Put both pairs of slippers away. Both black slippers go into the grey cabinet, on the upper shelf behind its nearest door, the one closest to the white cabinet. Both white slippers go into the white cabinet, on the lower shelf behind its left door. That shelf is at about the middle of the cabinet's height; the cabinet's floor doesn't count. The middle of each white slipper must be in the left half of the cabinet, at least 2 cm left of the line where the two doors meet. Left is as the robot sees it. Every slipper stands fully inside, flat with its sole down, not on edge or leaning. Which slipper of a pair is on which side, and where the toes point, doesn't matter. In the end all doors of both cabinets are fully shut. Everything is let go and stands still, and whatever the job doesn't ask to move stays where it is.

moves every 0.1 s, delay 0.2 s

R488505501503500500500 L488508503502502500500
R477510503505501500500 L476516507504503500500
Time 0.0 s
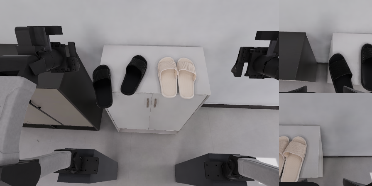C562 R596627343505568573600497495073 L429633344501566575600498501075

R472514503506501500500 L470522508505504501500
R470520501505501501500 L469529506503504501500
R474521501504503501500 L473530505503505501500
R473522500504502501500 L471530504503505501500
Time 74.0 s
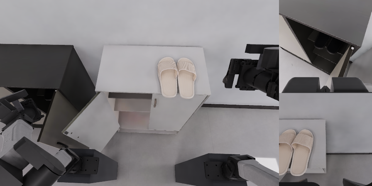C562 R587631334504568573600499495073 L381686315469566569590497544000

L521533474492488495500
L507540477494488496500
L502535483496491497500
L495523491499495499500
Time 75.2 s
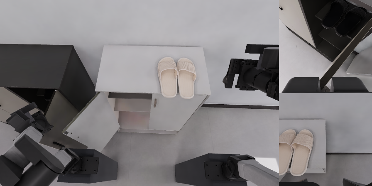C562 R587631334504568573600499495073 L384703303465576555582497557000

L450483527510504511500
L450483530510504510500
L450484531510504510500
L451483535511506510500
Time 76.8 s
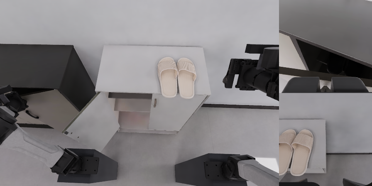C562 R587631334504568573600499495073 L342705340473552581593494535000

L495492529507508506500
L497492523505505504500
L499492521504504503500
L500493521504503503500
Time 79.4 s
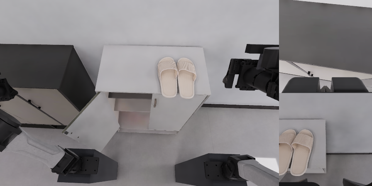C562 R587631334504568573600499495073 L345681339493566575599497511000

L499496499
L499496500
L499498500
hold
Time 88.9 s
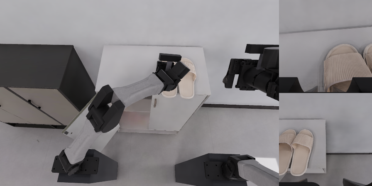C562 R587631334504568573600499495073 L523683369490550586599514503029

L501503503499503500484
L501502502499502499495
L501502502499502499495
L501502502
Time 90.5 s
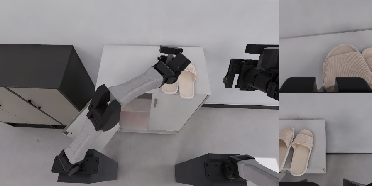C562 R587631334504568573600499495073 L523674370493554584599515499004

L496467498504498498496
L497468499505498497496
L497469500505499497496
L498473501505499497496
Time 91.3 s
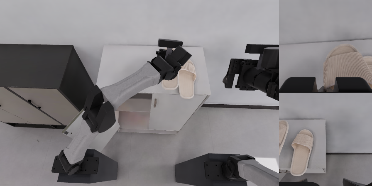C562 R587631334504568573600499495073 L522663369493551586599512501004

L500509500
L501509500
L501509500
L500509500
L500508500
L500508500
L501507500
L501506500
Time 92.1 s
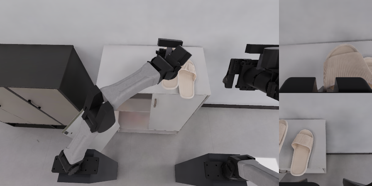C562 R587631334504568573600499495073 L521663370493551586599512501004

L501505501
L501504501
L501503501
L501504500
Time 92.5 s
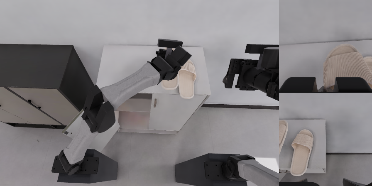C562 R587631334504568573600499495073 L521664370493551586599512501004

L501503500
L501503500
L500503500
hold
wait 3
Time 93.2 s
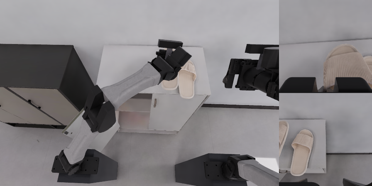C562 R587631334504568573600499495073 L521664370493551586599513501004

R497502504501501500500 L501498485499506499496
R494504508502502501500 L502497470497512498496
R492505510503502501500 L500492461496515498496
R491508511502502501500 L505475457498518494496
R492510511502503501500 L509462459501519489496
R492511511502503501500 L506463458501520489496
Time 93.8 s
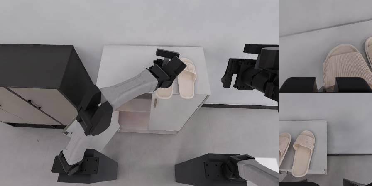C562 R586631335503567574600500496073 L516674362493557582598520494004

R494509509502503500500 L505468471501515491496
R494508509 L504479470500515493496
R493508510502502501500 L502487466499516494496
R492510511502502501500 L497494456497518496496
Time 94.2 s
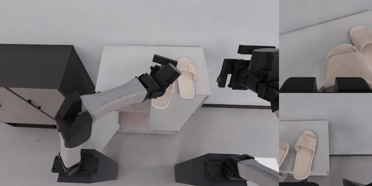C562 R583634337503567574600501495073 L515669349511560579596515476004

R494509509 L500489464498515495496
R493509509501502501496 L503486467499515493496
R493509509502503501500 L503488467500515492496
R491510510502502501500 L498494460499516494496
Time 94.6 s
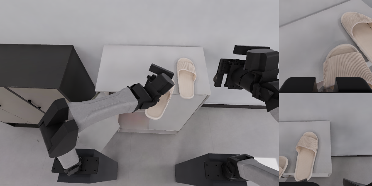C562 R580636338503566575600501495073 L511672337520564574592514462004

R493509508 L501493468499513495496
R493509509 L502499473499512495496
R493509509502503500500 L501506476499512495496
R491511509502503501500 L496514473498512496496
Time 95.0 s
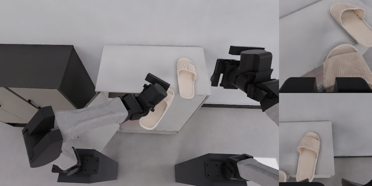C562 R578638340502565576600502495068 L508675327530566569586512451004

R490513509502503501493 L496521477498511497496
R491512510502503501493 L499523484499510497496
R491511510502503501495 L501524491500509496496
R494508509502502501506 L505511496501507495496
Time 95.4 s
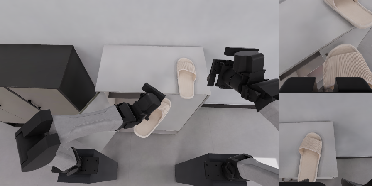C562 R575641342503565576600503494061 L503685320534570563581512443004

R494508508502502501495 L505514499500505496496
R493509508502502501495 L504521501500504497496
R491511509 L499534500499504500496
R493510507 L496530499498503501496
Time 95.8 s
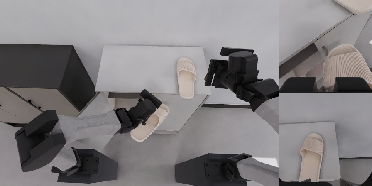C562 R573642343502563577600504494056 L501692318538570561578511439004

R493510507 L494529501499502501496
R492510507502503500500 L497526503500501499496
R491512508502502500500 L498532505501501499496
R493511506 L498525503
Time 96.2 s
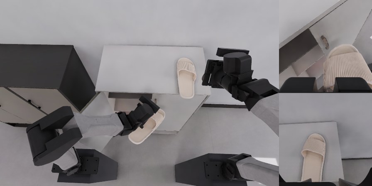C562 R570644345502563578600504494055 L497704317535573559577514437004

R494511507501502501493 L496526504500501499496
R493510507502503501493 L496526507501500498496
R491511508502502501495 L496532509502500499496
R493511506501502500506 L497525506
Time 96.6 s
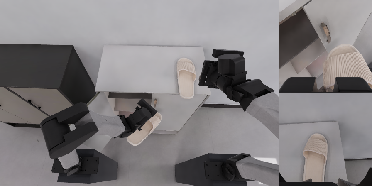C562 R568647346502562578600505493048 L494714317533574558576516437004

R493510506 L495525507502500499496
R493510507502503501500 L496524512503498498496
R491512507502502501500 L493530516504497498496
R493511506 L494522512503498499496
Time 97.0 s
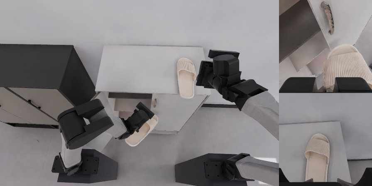C562 R566649347502562579600505493049 L490724317530576558576518437004

R493511506501502500492 L493522513504497499496
R492510507502502501492 L494522517505497499496
R491512507 L492529521506496499496
R493511505501502501505 L493522518505496499496
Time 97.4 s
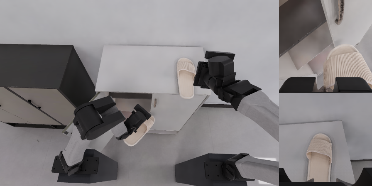C562 R564651349502561579600505493045 L486734319527576559577520440004

R493511506501502500495 L497520522506496498496
R493510506502502501495 L501519526508496496496
R491512507502502501500 L500526531508495496496
R493511505 L498520524506496498496
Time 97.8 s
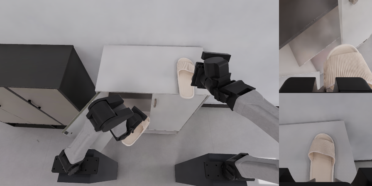C562 R561653350502561580600506493039 L480745321522576561579523443004

R493511506 L498520524506495498496
R493511506502503500500 L500521527507495498496
R492512507502503500500 L500528532508493497496
R493511505 L498522525506494498496
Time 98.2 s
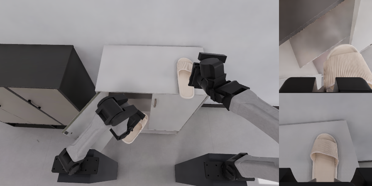C562 R558655352502560580599507493036 L478756327519573566582525449004

R493511505 L497522524506494499496
R493511505502502501500 L500523525506494499496
R492512506502502501500 L501530531507493498496
R494511505 L499522524506494499496
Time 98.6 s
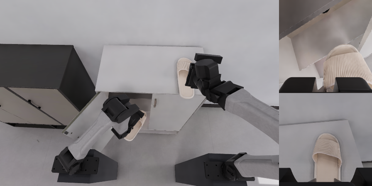C562 R556658353502559581599507492036 L477766334515570570585527455004

R493511506502502501500 L500522524506493498496
R492511506502502501500 L504523526507492498496
R491513506502502501500 L509529532509491496496
R493511504 L506520525507492496496
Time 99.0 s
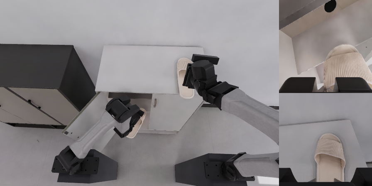C562 R554660354502558582599508492036 L478776340512566574588528462004

R494511504502503501500 L504520523507491496496
R493511505502503501500 L505522525507490496496
R492513506502503501500 L509529531508489495496
R494512505 L506522524506491496496
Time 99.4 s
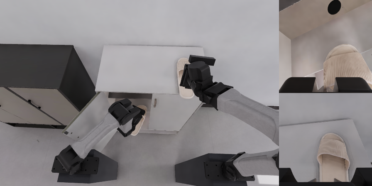C562 R551662356502557582599509491036 L481786348509560580591528469004

R494512505 L501521524503490497496
R493511506502502501500 L499522528502489497496
R492512506503502501500 L500525533503488497496
R493510505502502501500 L498519525501490498496
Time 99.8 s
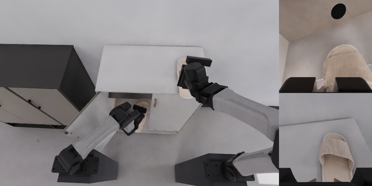C562 R549665357503556583599509490036 L485794357506552585594525478004

R495510504 L496513521499492499496
R497509504 L496510518497494500496
R497509504 L497508521497494499496
R497509504502502500500 L497506520497495499496
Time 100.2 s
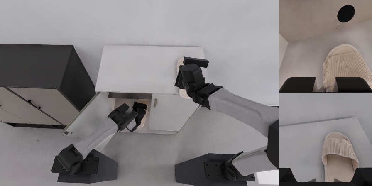C562 R547667358503555583599510490036 L487799366501549587597523487004

R497508503 L498505516497496499496
R497508503 L498505511497497500496
R498508502 L498507508497497500496
R499508501 L498507507497498500496
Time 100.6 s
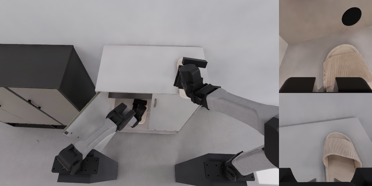C562 R546668359503554584599510490036 L487800372498549587597521491004

R499508501 L498506508497497499496
R499508501 L498504509497497499496
R500508501 L499503509498498499496
R500508500 L500502506
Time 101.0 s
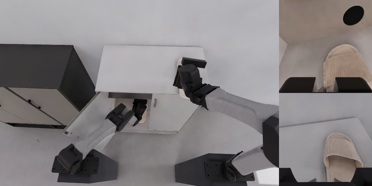C562 R546668360503554584599511490036 L487801374496550587597522492004

R500507500 L500502503
R500507500 L500502501
R500507500 L500502501
R500507499 L500501502
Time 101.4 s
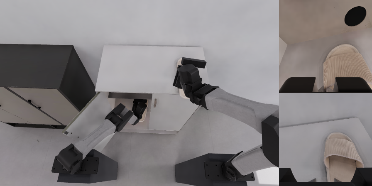C562 R546669360503553585599511490036 L487801376496550587597522493004

R500504499 L501501502
L501500502
hold
hold
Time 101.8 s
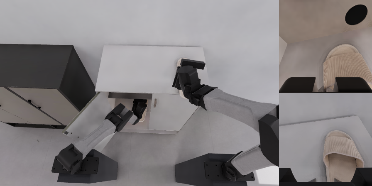C562 R546671360504554584599510489036 L487802376495551586597522493004

hold
hold
hold
R499503509500499501500 L500500501501499499496
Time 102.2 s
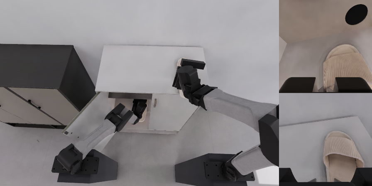C562 R546670360504553584599510488036 L487802376495551586598521493004

R498506517501498501500 L500501501501499498496
R498508523 L500501501501499498517
R498505528501498501500 L499501500501499499517
R497496529502498502500 L499501500501500499516
R497494528502498502500 L498501499
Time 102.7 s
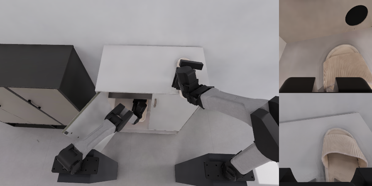C562 R546675362505555583599509488036 L488802376495551586598520494014

R499497524 L497501494
R498497522501497500500 L497499491501499499500
R498498519 L497497485
R499498517 L500492485
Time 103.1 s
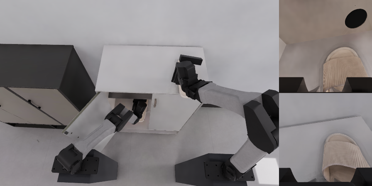C562 R546676370505554584599511487036 L488802376496550587598518494021

R500498512500498500464 L507483483
R500498509500498500464 L514474483504499497500
R499497506499498500476 L519474475502500494505
R498496505500498501492 L521476470500500492505
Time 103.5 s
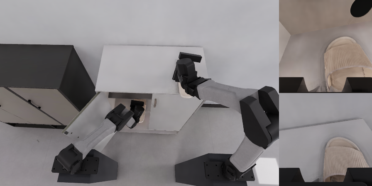C562 R546676373505553585599511488016 L483804367494552585598519495021

R498497505500498501493 L520478481501499492500
R498497505500498501493 L523480482499499489510
R499497504 L526481480497500486510
R499498503 L527482476496501486506
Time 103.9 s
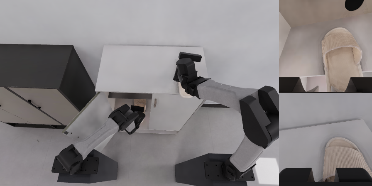C562 R547676374505553585599510488007 L485803355497556583599515493028

L529485471494502486508
R498501499 L530487467493503486510
R498501499 L526487471493503488506
R499497497498499500494 L525497476495502490500
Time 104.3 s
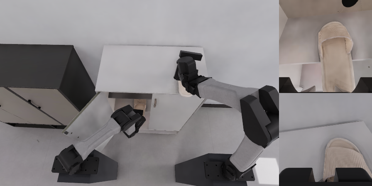C562 R547675375504553585599511488006 L488801345502561579600506493044

R500493495497499499494 L524506480497502491500
R495483495497501499494 L520518484498502494500
R489474495499502499494 L512532483498503498500
R477476495500503500495 L501534489497502502500
